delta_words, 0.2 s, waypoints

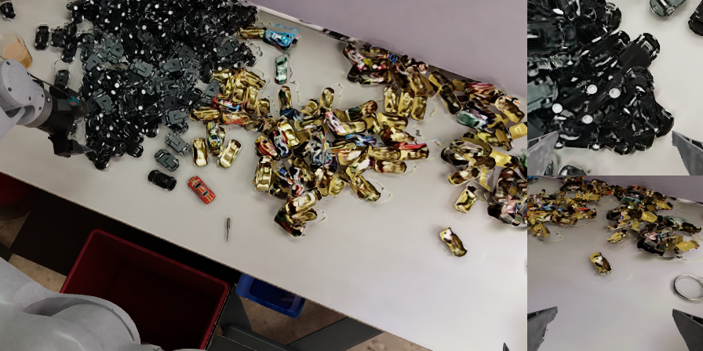R 438 907 -7, -2 58 81, 100 1 1, 78. L -373 1017 421, 27 96 11, 18 6 -98, 78. Camera 1099, 0 95 31, 100 0 0

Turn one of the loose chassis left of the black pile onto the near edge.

L left 43 down 8 away 26 tipnear 3 cw 19 tipleft 22
